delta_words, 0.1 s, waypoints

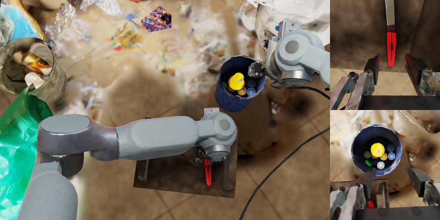R 280 920 417, 2 97 26, 99 1 -13, 57. L 140 1104 202, 5 100 -7, 100 -5 3, 44. Camera 1192, 0 95 32, 100 0 0

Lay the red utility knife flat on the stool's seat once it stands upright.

R down 1 tipaway 0 open 1 L right 4 down 48 near 2 tipaway 0 close 1
